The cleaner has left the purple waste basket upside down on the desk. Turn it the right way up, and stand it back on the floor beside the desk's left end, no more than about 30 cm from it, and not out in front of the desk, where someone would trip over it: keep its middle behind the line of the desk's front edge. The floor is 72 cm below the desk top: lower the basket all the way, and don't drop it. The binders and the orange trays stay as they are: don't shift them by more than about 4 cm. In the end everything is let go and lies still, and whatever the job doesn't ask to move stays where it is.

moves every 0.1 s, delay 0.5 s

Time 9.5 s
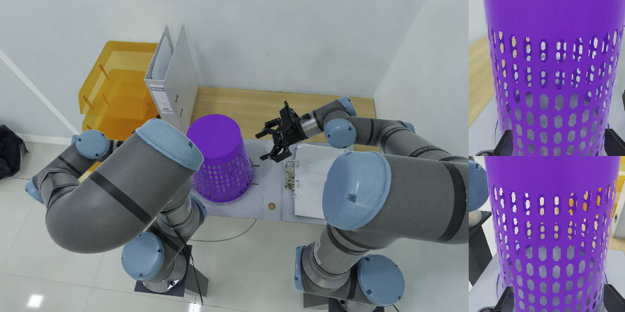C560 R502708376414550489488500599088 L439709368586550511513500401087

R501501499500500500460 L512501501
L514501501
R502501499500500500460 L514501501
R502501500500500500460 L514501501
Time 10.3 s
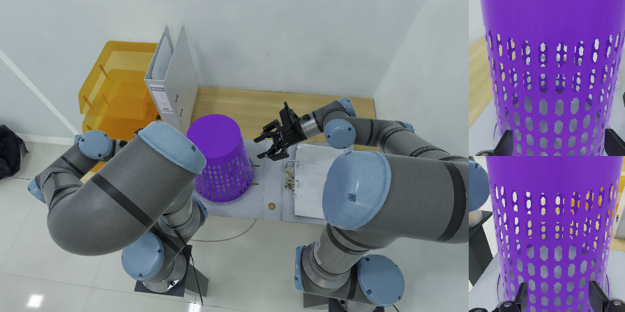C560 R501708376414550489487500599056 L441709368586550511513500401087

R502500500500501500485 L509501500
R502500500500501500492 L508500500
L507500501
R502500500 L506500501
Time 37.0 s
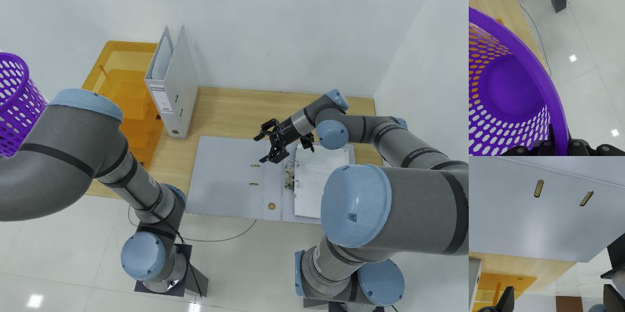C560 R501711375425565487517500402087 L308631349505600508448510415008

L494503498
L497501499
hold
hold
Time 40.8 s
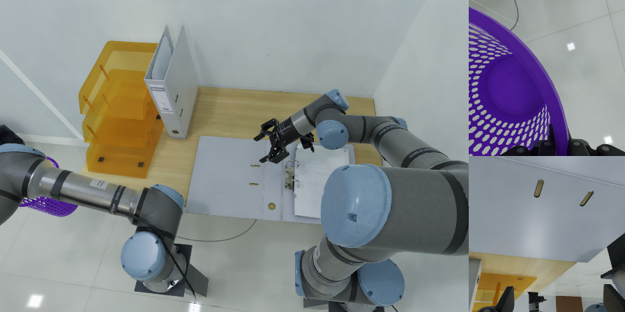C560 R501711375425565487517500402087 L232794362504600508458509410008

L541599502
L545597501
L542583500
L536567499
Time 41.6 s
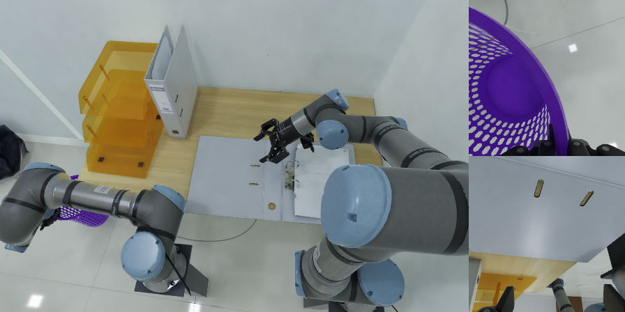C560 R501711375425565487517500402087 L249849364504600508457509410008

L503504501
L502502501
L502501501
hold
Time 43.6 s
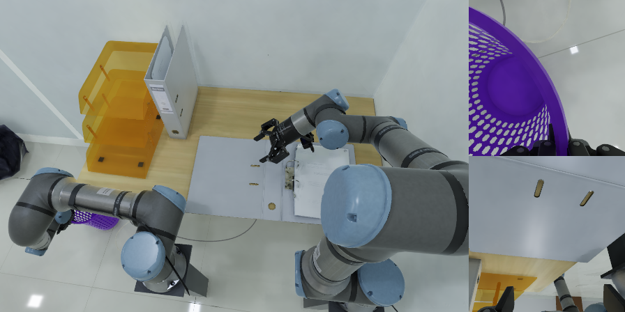C560 R501711375425565487517500402087 L256864364504600508457509410008

L501507499500501500535
L502506499500501500535
L502504499500501500535
L502504499500500500535
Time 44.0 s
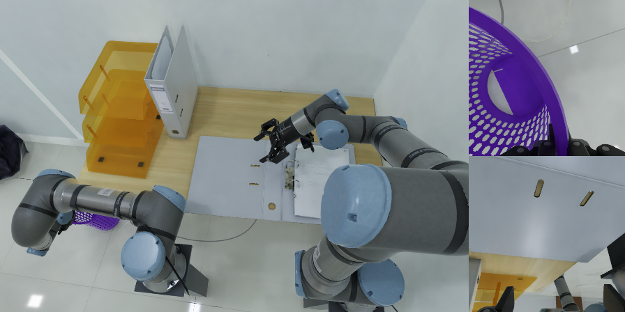C560 R501711375425565487517500402087 L256867364504600508457509410008

L501502499500500500525
L501502499500500500511
hold
hold
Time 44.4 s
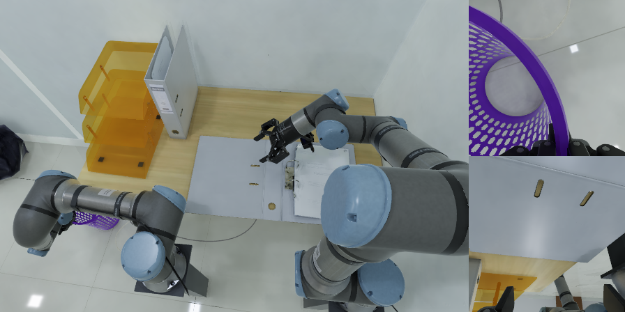C560 R501711375425565487517500402087 L256868364504600509457509410013

L501501499
hold
hold
hold
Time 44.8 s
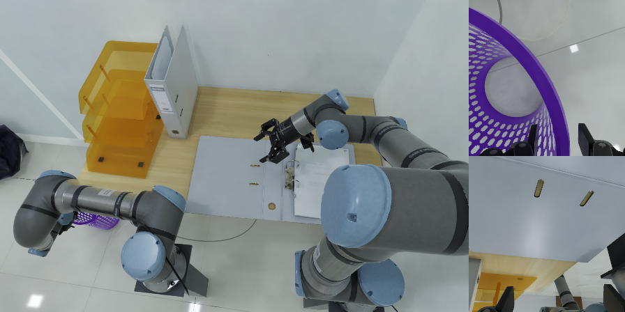C560 R501711375425565487517500402087 L256868364504600509456509410043

hold
L500495499500500499526
L500489498500500499526
L499483498500500500526
L497477498500500500526
L497474498500500500513
L496473498
L496473498
L497476499
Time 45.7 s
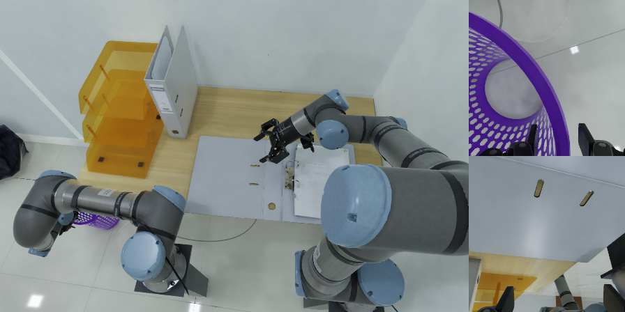C560 R501711375425565487517500402087 L257868363505600509457510410050

L497476499500500501518
L497476498500500501518
L497475498500500501518
L497473498500500501518
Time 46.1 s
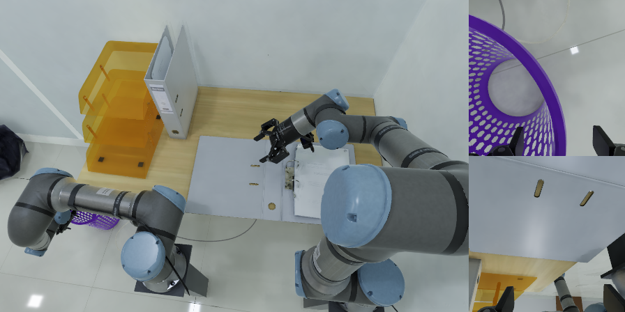C560 R501711375425565487517500402087 L257863363505600509457510410069

L497473498500500500505
L497473498
L496473498
L497476498
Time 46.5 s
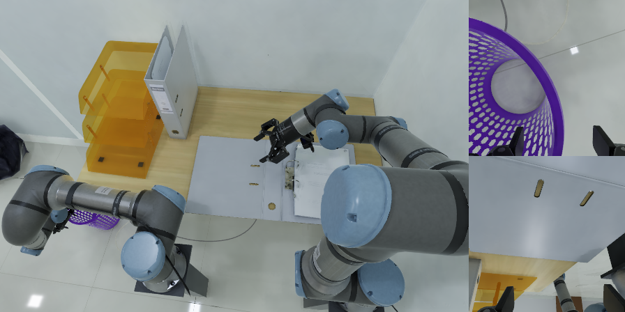C560 R501711375425565487517500402087 L256857362505600509457510410076

L497482498
L498487499
L498492500
L498495500
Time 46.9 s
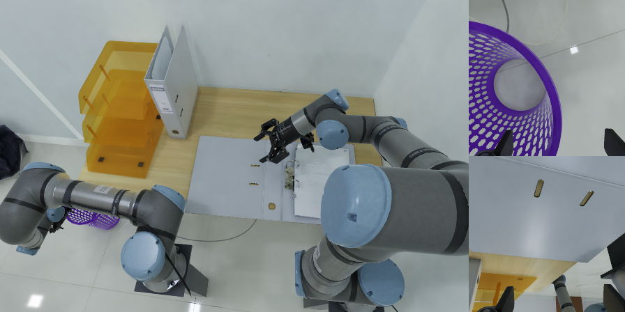C560 R501711375425565487517500402087 L256852362505600509456510410087

L498496500
L498497500
L498497500
L498497500
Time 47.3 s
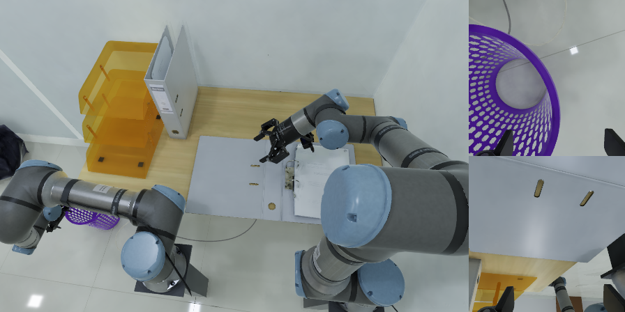C560 R501711375425565487517500402087 L256847362505600509457510410087

L498497500
L498498500
L499498500
hold
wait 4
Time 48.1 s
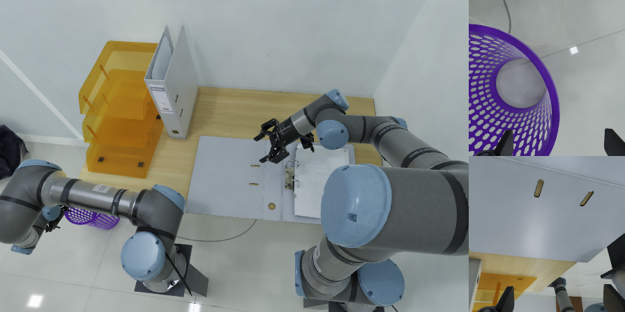C560 R501711375425565487517500402087 L256846362505600509457510410087

hold
hold
hold
hold
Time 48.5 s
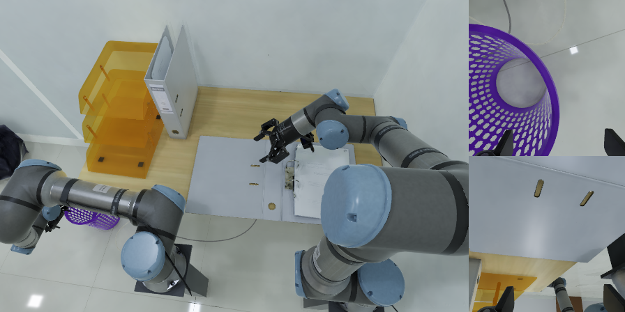C560 R501711375425565487517500402087 L255846362505600509457510410087

hold
hold
hold
hold
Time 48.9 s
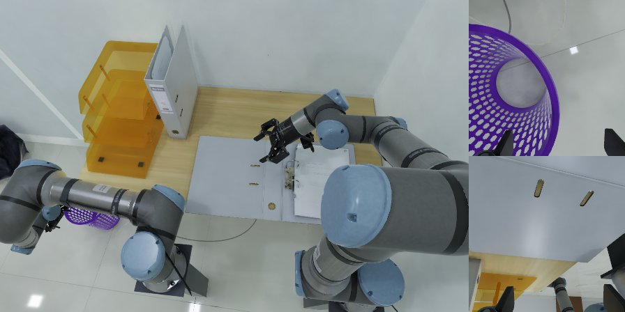C560 R501711375425565487517500402087 L255846362505600509457510410087

hold
hold
hold
hold
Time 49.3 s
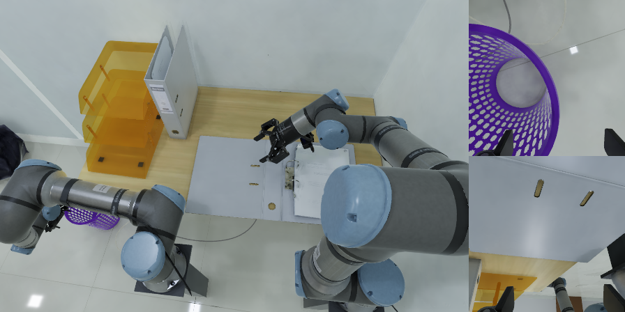C560 R501711375425565487517500402087 L255846362505600509456510410087

done
